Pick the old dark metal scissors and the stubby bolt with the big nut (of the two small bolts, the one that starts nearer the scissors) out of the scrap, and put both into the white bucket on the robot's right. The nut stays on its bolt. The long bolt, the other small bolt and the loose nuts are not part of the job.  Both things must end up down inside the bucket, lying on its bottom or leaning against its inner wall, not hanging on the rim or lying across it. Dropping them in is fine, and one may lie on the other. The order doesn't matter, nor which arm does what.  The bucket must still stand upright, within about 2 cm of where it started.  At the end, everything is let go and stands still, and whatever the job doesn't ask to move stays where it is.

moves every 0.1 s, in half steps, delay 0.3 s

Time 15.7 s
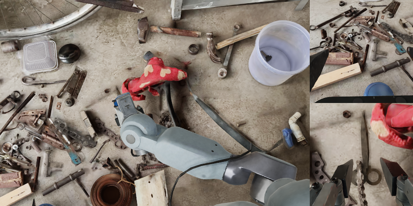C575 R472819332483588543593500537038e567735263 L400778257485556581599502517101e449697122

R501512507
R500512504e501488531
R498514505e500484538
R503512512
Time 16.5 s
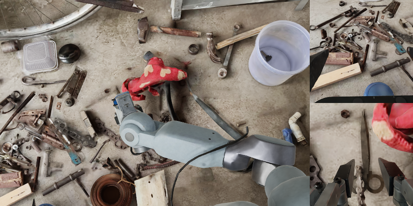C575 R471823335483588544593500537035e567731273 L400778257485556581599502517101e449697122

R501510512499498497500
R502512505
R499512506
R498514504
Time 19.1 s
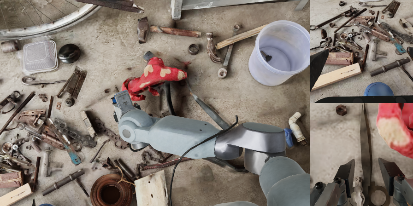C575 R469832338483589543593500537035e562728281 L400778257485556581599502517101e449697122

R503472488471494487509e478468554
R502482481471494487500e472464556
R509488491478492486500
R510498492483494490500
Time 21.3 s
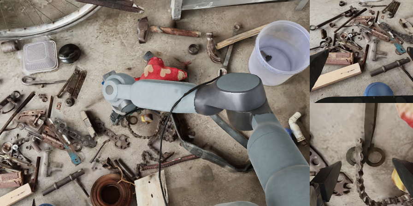C575 R474830325502600496588501548073e548709305 L400778257485556581599502517101e449697122

R500512500
R501512498e483486508
R503512499e482482511
R501508507
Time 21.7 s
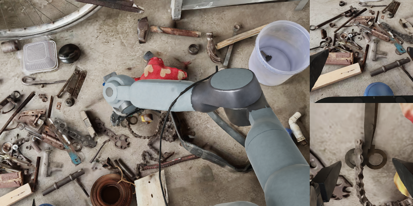C575 R474832325502600497588500547073e546706307 L400778257485556581599502517101e449697122

R500506504
R500506500
R500508500
R500508500e484488506
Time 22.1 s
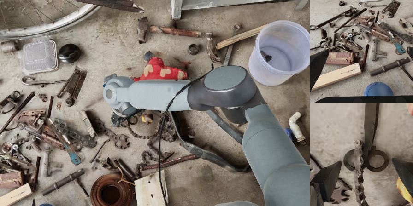C575 R474834325502600496588500547073e543704308 L400778257485556581599502517101e449697122

R500500500
R500500500
hold
hold
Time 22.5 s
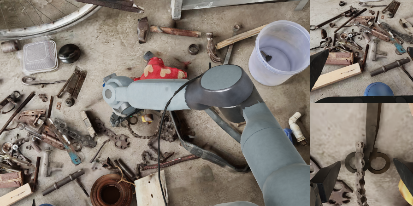C575 R473835325502600496588500547075e542703308 L400778257485556581599502517101e449697122

hold
R501498498
hold
hold
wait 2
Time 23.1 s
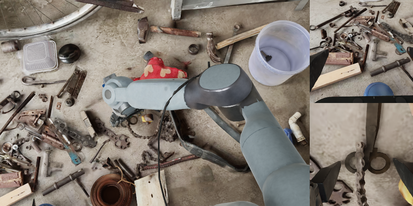C575 R473835325502600496588500547074e541703309 L400778257485556581599502517101e449697122

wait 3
R499500502500500500460
R498500499500500500460
R499502497499500502460
R500502496499500502460
R500502496500500500460
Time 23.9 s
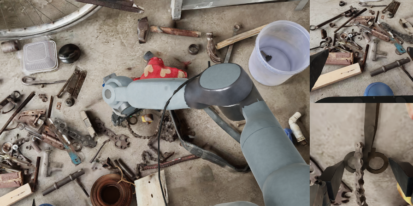C575 R474834326502600497588500547061e541702309 L400778257485556581599502517101e449697122

R500502496498500499460
R498502495
R498502495
R500502496
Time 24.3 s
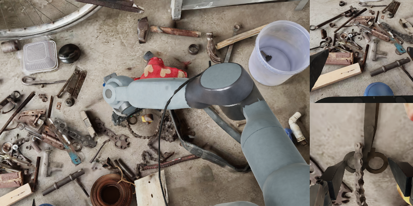C575 R474834326502600497588500547061e542702309 L400778257485556581599502517101e449697122

R500502496
R498502495
R498502495
R500502496
R500502496
R486500511510500507490
R474498528523500513490
R471494529526498514490
R471494524526498516490
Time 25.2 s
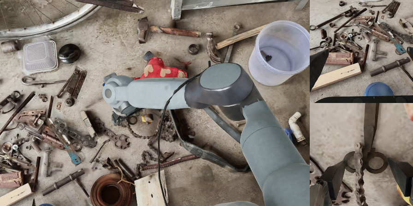C575 R473834327501600498588500547061e542702309 L400778257485556581599502517101e449697122

R478476514522498514490
R489462504519498511490
R490434498521498512490
R492414494521498512490
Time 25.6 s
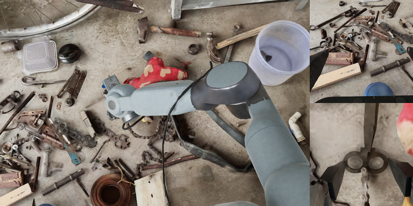C575 R468832334491598517589500546061e547702310 L400778257485556581599502517101e449697122

R507406494518502513490
R521404498517508512490e575480508
R550414505509518509490e582484503
R562424509501526507490
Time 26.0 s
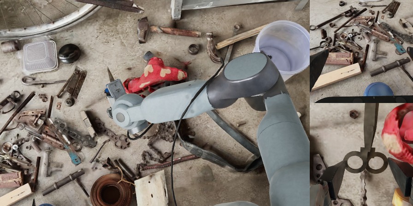C575 R468819336484593533589500545061e557698313 L400778257485556581599502517101e449697122

R576430517499528506490
R573428523501528507490
R576428522502530505490
R572428520500528504490
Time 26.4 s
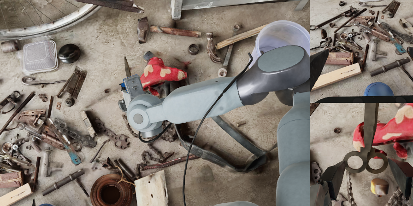C575 R481802339486590541595501531061e573693315 L400778257485556581599502517101e449697122

R562436518500524504490
R554444521502522505490e556482484
R525470507501510503490e532496488
R504490500
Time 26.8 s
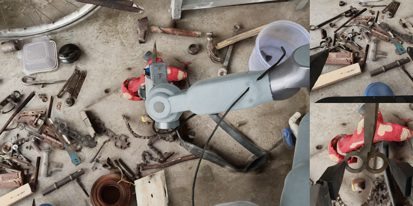C575 R498789344493589544600503509061e587686313 L400778257485556581599502517101e449697122

R495500496
hold
hold
hold
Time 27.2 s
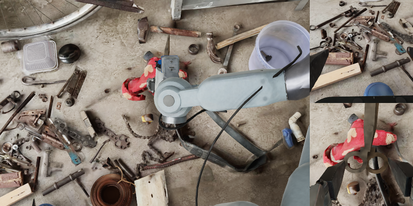C575 R504783346495589545600505502061e593684312 L400778257485556581599502517101e449697122

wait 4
R523500517503508499490e509498495
R587500555511526494490e531494486
R678498597524550487490e556488473
R754492612532566479490e575480462
R796476598535574476490e583474454
R806458572537574477490e581468449
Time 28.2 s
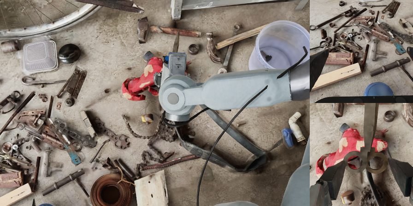C575 R515782354503586551599503490061e597683310 L400778257485556581599502517101e449697122

R780448542536564479490e571466451
R725450517530550483490e553470461
R639466504518532489490e531480475
R555486501507512494490e511492490
